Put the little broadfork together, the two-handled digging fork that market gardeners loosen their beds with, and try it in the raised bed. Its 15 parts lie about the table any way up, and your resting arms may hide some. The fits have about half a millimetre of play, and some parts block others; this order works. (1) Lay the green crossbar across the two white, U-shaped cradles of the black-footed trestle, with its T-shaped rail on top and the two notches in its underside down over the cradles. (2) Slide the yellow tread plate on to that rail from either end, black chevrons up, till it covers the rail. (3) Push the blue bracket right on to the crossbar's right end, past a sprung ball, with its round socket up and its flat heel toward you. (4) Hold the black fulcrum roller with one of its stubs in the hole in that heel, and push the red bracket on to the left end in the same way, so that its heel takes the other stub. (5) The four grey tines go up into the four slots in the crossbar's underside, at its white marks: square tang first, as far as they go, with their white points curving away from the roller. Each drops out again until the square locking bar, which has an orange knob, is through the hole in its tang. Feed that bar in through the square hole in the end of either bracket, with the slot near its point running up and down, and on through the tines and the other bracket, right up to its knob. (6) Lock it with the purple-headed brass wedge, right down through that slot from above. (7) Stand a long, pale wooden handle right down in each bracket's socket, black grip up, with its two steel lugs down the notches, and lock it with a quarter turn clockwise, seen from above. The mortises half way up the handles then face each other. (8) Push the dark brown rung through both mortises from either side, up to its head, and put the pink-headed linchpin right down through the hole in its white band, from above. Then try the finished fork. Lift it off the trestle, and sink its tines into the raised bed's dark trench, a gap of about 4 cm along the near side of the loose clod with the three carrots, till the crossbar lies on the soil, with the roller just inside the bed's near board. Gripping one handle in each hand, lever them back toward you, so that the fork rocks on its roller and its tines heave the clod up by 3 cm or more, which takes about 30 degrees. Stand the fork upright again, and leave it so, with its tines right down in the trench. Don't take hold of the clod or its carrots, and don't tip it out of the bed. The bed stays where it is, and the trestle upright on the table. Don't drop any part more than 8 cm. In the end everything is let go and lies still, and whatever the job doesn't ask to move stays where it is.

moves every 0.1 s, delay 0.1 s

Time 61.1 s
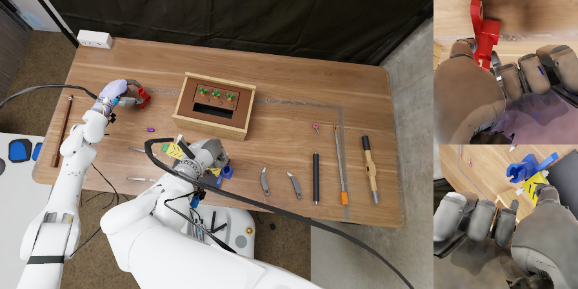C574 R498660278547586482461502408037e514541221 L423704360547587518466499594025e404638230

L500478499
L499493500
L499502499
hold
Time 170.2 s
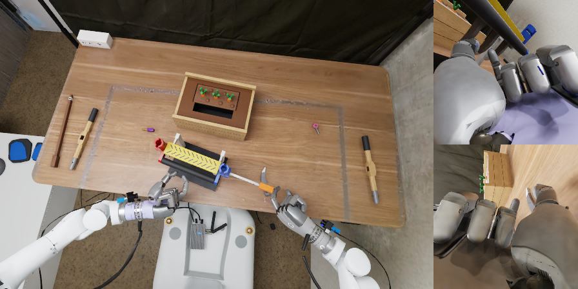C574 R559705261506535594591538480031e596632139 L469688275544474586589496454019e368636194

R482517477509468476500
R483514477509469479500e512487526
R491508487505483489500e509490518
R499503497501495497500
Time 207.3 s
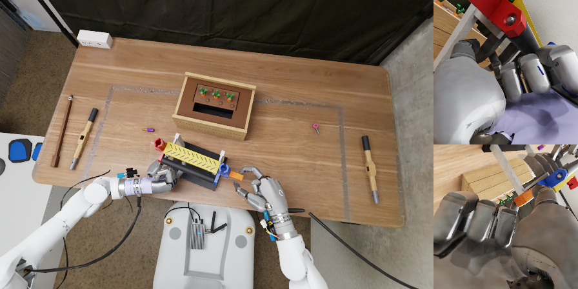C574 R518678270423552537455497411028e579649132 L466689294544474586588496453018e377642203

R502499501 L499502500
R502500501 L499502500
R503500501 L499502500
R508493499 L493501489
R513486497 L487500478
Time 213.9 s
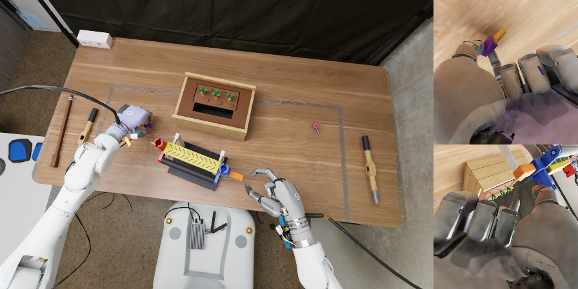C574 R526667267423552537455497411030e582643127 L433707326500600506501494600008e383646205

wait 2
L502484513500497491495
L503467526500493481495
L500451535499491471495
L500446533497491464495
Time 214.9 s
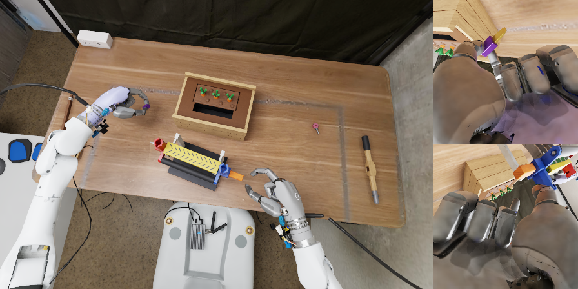C574 R526667267423552537455497411030e582643127 L438680335568573500493507599008e388647209

L509470457499509462495
L510470451501511463495
L513479447501513468495
L516488447500514472495
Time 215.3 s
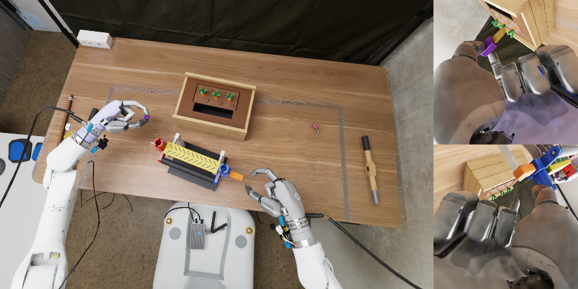C574 R526667267423552537455497411030e582643127 L444666316595528485513507599008e392653204

L515497457499512479495
L514502466499510485495
L507502483499505493495e504502499
L503502496e498499499
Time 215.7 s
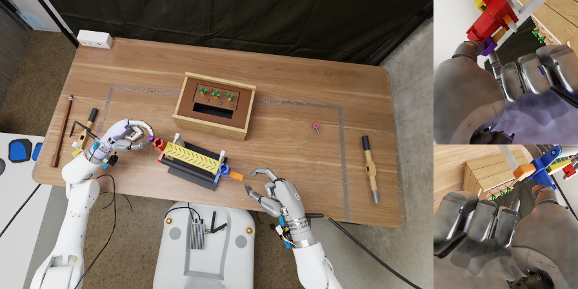C574 R526667267423552537455497411030e582643127 L449664299595502469531502595008e399657203

hold
hold
hold
hold
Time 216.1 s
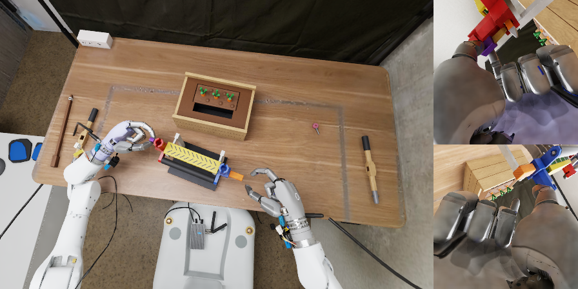C574 R526667267423552537455497411030e583643127 L450664299595501469531503595008e399657202

R484489495505495500500
R468478491509491500500
R453470486513487499500
R445467483516484498500
R440469483517483495500
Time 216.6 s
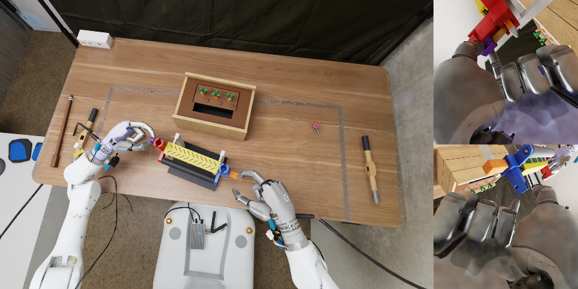C574 R512659263419549533468511406030e583644129 L450664299595501469531503595008e399657202

R439473484517483492500e496516523
R435480487518484489500e492521530
R432485491519485487500
R430496498517486484500
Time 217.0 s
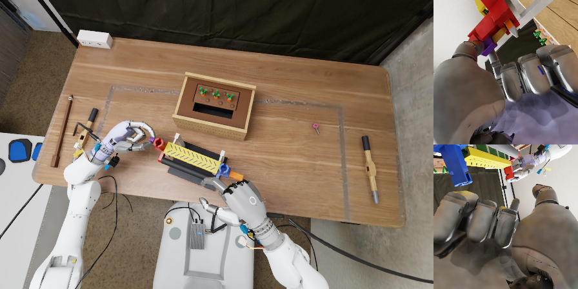C574 R488651258421554528493537407030e582649140 L450664299595501469531503595008e399657202

R430504505516488481500
R433513512514490478500
R436518515512491476500
R440525518510494474500
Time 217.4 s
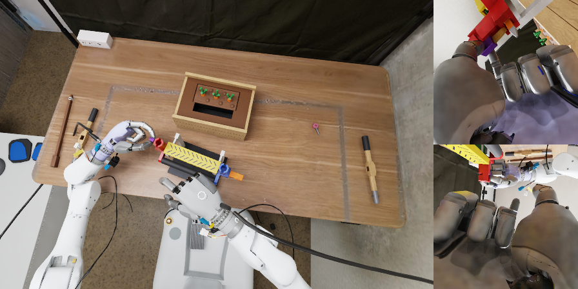C574 R462656261437572530521553418030e575658161 L450664299595501469531503595008e399657202

R442530519509495472500e456513559
R447535518507497466500
R453538518507498462500
R464529515508501460500
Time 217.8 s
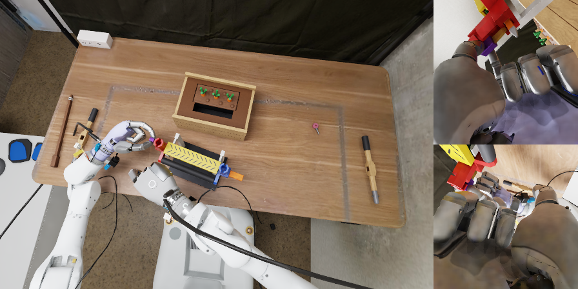C574 R443672271475590537548545424030e557662185 L450664299595501469531503595008e399657202

R475524513509504458500
R487502508511508460500
R498487506513512461500
R501473501513512471500
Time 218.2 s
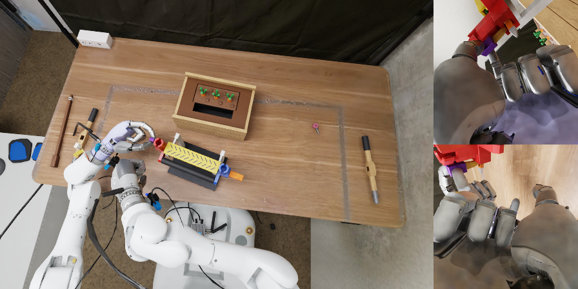C574 R438678277534582547558521421030e533657202 L450664299595501469531503595008e399657202

R502467498512511479500
R501483495506506490500
R500507490496503498500e481506474
R503507499e496502492
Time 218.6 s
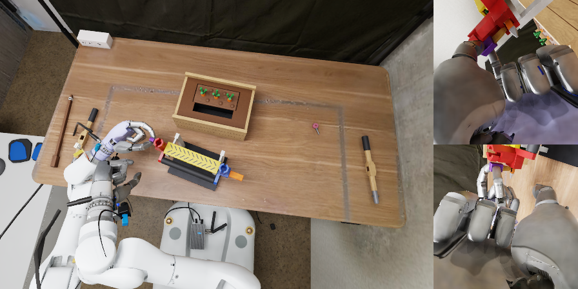C574 R438668277558563551554518418030e512655197 L450664299595501469531503595008e399657202

hold
hold
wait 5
L499500500503501499495
L498500499505503498495
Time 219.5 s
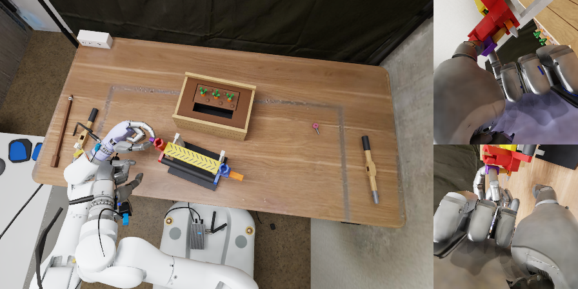C574 R438669277559564550553517417030e511655195 L450664299595502468532502595008e399657203

L498502502503502498495
L499505504
L499503503
L500504502
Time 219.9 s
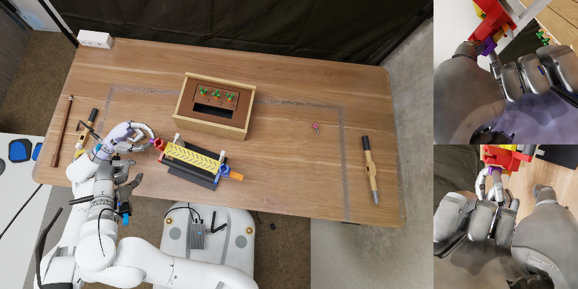C574 R438669277559564550553517417030e511655195 L449666298594501466534498594008e403655209

L500505501
L500504501e498497504
L499504502
L500507500
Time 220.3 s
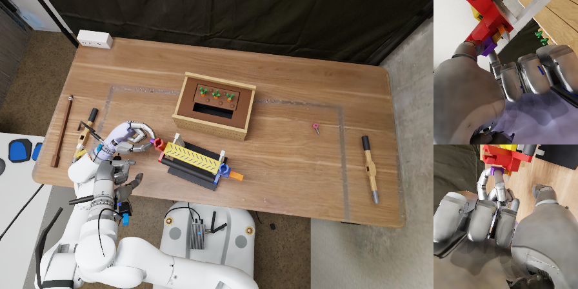C574 R438669277559564550553517417030e511655195 L449667299594501467533497594008e403654212

L501504501e502498504
hold
hold
hold
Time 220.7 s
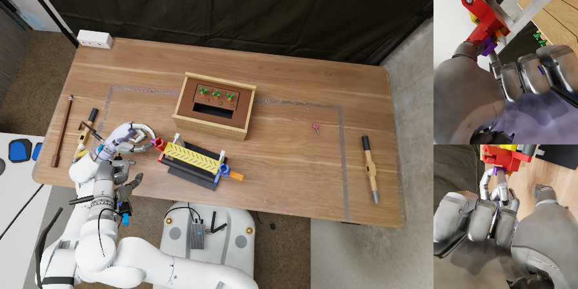C574 R438669277559564550553517417030e511655195 L449669299594501466534497594008e404653214

hold
L499501500500500500517
L499501500500500500517
L500500500500500500512
hold
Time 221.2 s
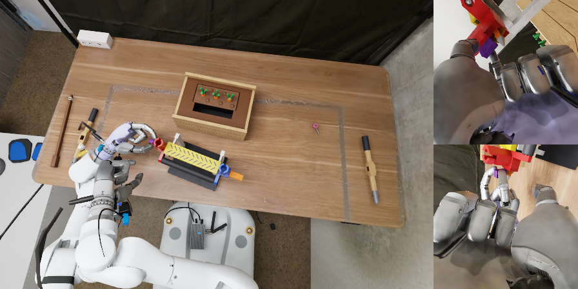C574 R438669277559564550553517417030e511655195 L449669299594501466534498594020e404653214

hold
hold
hold
L494494502
L487489504
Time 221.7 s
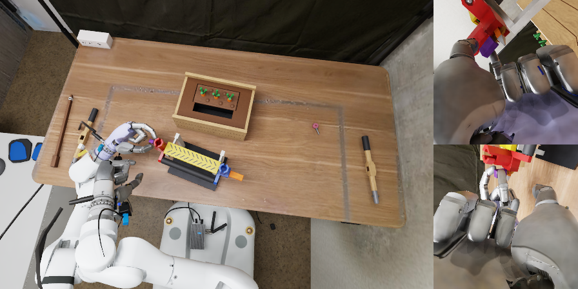C574 R438669277559564550553517417030e511655195 L449669299594501466534498594021e404653214

L482485506
Re495503488 L482484506
Re493504486 L483484505e485495497
R500503497 L484485505
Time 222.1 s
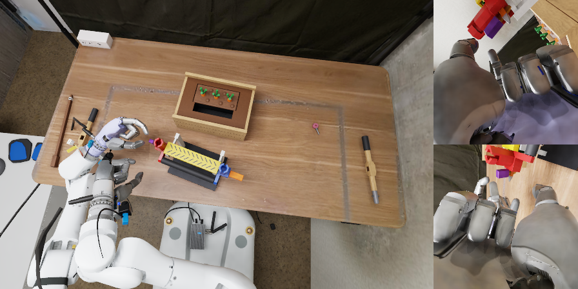C574 R438668277559563551553517417030e510656194 L443663301594501467533497594021e400651214

R513489509502502502500 L492493502
R524474521505504504500 L498497501
R539466531507507505500e510504502
R548463535508508505500e511504501 Le496500497
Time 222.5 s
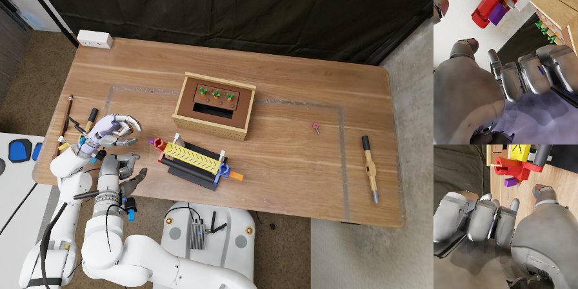C574 R445663282559563551549522416030e512657193 L439660302594501466534498594021e397650214

R556470534507511504500 Le496500497
R560473534507512504500 Le496500496
R562478532506513504500 Le497501496
R565481531505514504500e510503501 Le497501496
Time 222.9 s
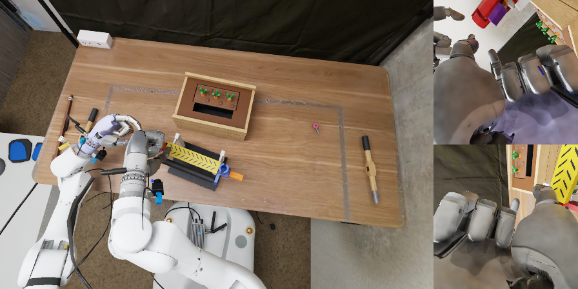C574 R466651295562561548536533413030e517658195 L440660302594501466534498594021e397650214

R567487528504514503500e506503498 Le497501496
R568494524502515504500 Le496501496
R571500521501516503500 Le496500496
R572502520501516503500 Le496501496
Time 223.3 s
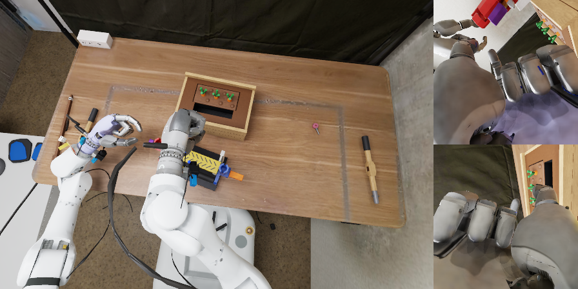C574 R493647306568562538516538409030e521659195 L439660302594501466534497594021e396649214

R572505517501516504500e507502499 Le497501496
R572508515500516505500e504501499 Le497501496
R571516510498516506500 Le496501496
R572518508498517506500 Le496500496
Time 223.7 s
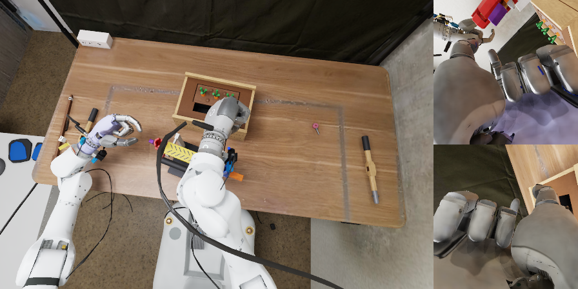C574 R521649312572566523494539408030e525660196 L440660302594501466534498594021e396649214

R572520504498517507500 Le496501496
R571522502499517508500 Le497501496
R570524498499518509500 Le497501496
R569528495498518510500e504499503 Le496501496
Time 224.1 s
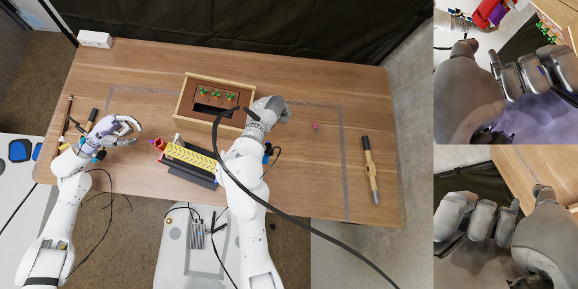C574 R549658313568574506469536412030e529660197 L440660302594501466534498594021e396649214

R567530491498518512500e503499503 Le496501496
R566531488499519513500 Le496501496
R564533483499520514500 Le497501496
R561535480499520515500 Le497501496
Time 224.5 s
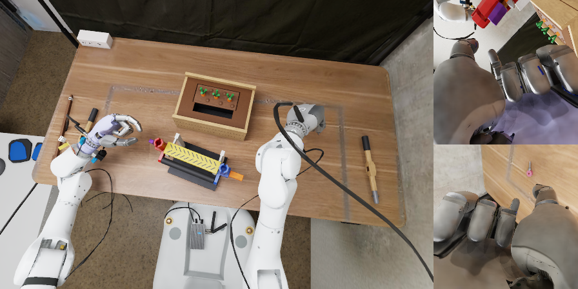C574 R574670309553584488442526423030e531660198 L439660302594501466534497594021e396649214

R560536477501520516500 Le496501496
R559536475502521517500 Le496500496
R563532478507522515500 Le496501496
R567527483511521513500 Le497501496
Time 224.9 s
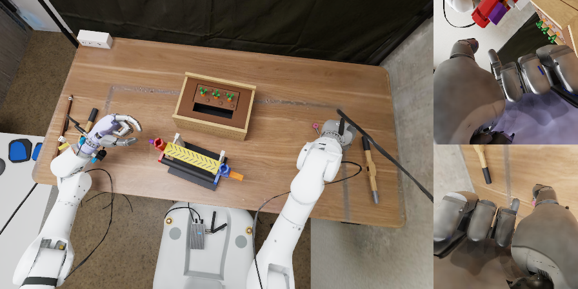C574 R598684300529594480419512443030e534659199 L439660302594501466534497594021e395648215

R567525480512521510500e521501499 Le497501496
R568523475511522508500e522501498 Le496501496
R565523468509521506500 Le496500496
R561523465509521505500 Le496501496
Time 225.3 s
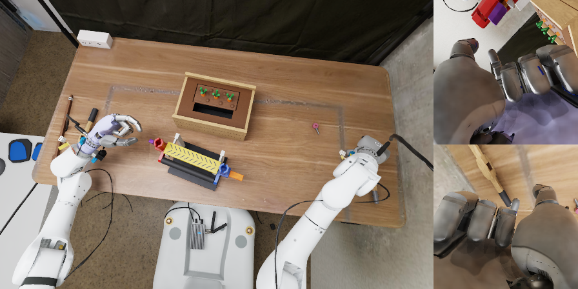C574 R623694292511599490405508470030e541659199 L439660302594501466534497594021e395648215

R556520462508520503500 Le497501496
R550519461506518503500 Le497501496
R539515466504514502500e513502493 Le496501496
R530511471503511501500e511502493 Le496500496
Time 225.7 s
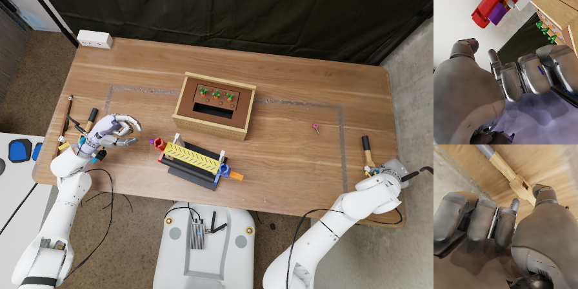C574 R644702278505600499400505497030e545659198 L439660302594501466534497594021e395648215

R515506485501506500500 Le496501496
R505503495 Le497501496
Le497501496
R501498501 Le497501496
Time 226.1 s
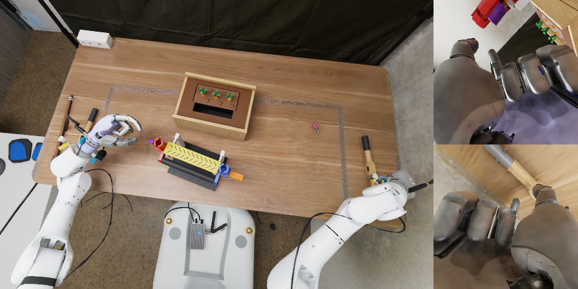C574 R650705272504600500400504504030e547660197 L439660302594501466534497594021e395648215

R501498501 Le497501496
R501498500 Le497501496
Le497501496
R501508500 Le496501496
R502518500 Le496501496
R500525499501499501500 Le497501496
R500525499 Le497501496
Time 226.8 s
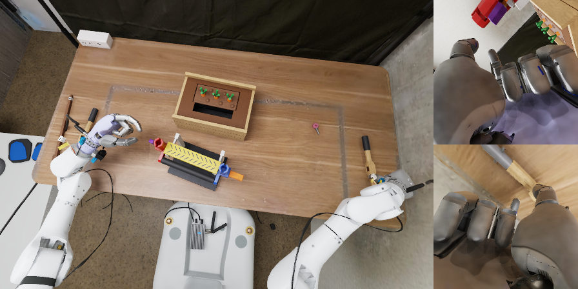C574 R650709273505600501400505504030e547660197 L439660302594501466534497594021e395648215

R500519498 Le497501496
R499512499 Le497501496
R500506500500500500495 Le497501496
R500505500500500500495 Le497501496
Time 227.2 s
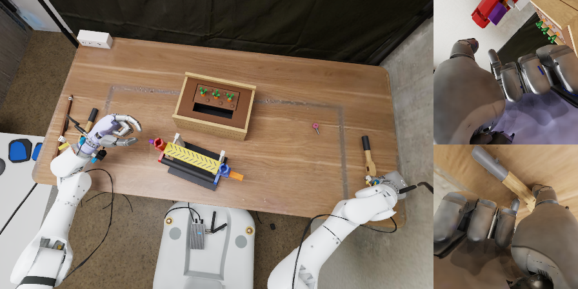C574 R651715272505600501400505503030e547660196 L439660302594501466534497594021e395648215

R500503500500500500472 Le497501496
R500501500500500501473 Le497501496
R500500500500500501487 Le497501496
R500500500500500500487 Le497502496
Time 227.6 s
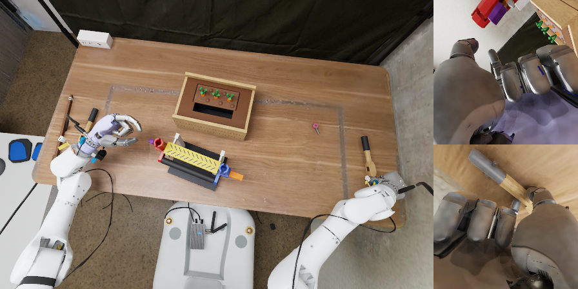C574 R651716272505600501400505503015e547660196 L439660302594501466534497594021e395648215

R500500500500500500487 Le497502496
R500494500 Le497502496
R499488500 Le497502496
R500476501 Le497502496
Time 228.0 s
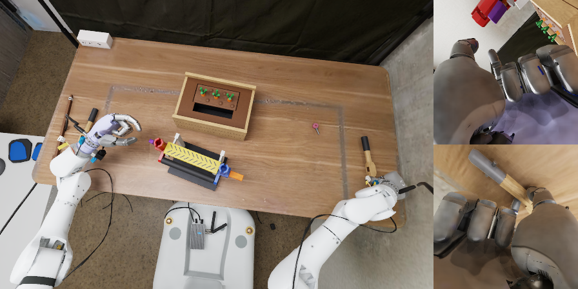C574 R650715272504600500400504503015e548660196 L439660302594501467533497594021e395648215

R500467501 Le497502496
R501476502 Le497502496
R502490502 Le497502496
Le497502496
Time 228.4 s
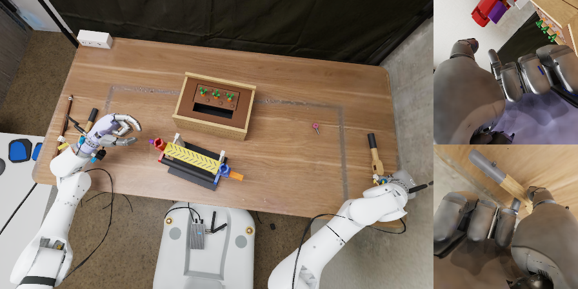C574 R651706272505600501400505504015e548660197 L439660302594501467533497594021e395648215

Le497502496
Le497502495
Le497501496
Le497501496
Le497501496
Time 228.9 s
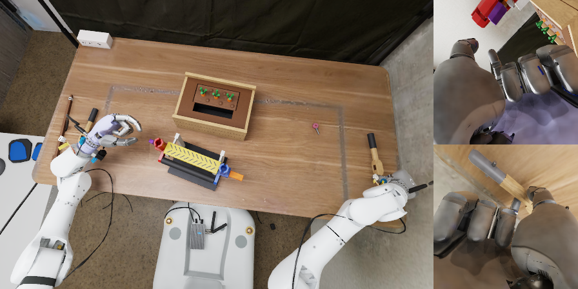C574 R651706272505600501400505503015e548660197 L439660302594501466534497594021e395648215

Le497501496
Le497501496
Le497501496
Le497501496
R499499501e500500499 Le496501496
R497498506502498500490e500502497 Le496501496
R493497512504495499490e499504493 Le497501496
